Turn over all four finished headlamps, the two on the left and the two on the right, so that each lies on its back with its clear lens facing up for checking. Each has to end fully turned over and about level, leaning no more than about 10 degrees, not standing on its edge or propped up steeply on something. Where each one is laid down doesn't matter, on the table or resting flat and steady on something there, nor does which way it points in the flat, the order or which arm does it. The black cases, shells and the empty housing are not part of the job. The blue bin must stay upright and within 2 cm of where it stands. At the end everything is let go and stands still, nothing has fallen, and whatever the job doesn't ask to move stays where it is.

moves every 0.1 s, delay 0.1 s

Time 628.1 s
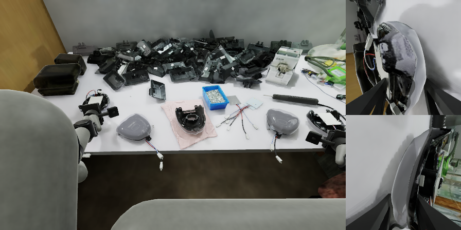C545 R669645368533543584514410541029e604578277 L407643403475544586512590458046e443578291

R496503501 L498503498
R497503501 L497502498
R497503501 L497503498
R498503501 L497503498
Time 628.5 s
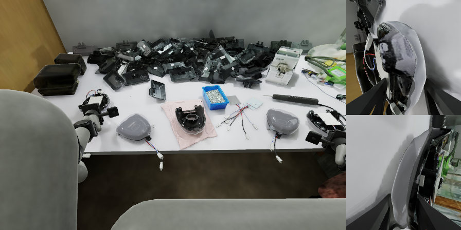C545 R668645369532543584514410540029e604578277 L407643402475544586512590458046e443578291

R498503500 L498502498
R497503501
R497502501 L499503498
R497503500 L499503498
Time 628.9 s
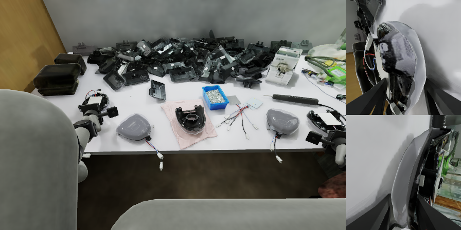C545 R668645369532543584515410540029e604578277 L407643402475544586512590458046e443578291

R497503500 L499503498
R499502500e496504502 L499504498
R499502501e496504502 L499503498
R499503500e495504502 L498502498
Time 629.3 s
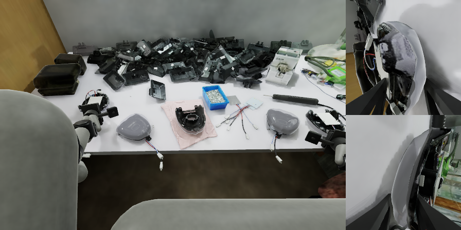C545 R668645369532543584514410541029e604578277 L406643402475544586512590458046e443578291

R499503500 L498503498
R497504501 L498503498
R497503501 L498502499
R497502501 L498502498
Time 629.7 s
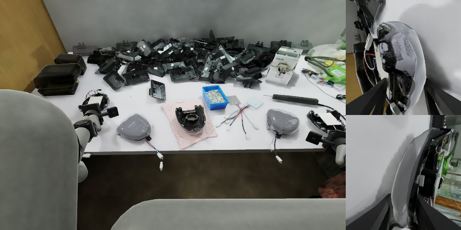C545 R669645369533543584514410540029e604578277 L407643402475544586512590458046e443578291

R497502501 L498502499
R497503500 L499503498
R498503500500500500472 L499502499
R498503500500500500473e496504502 L499502499
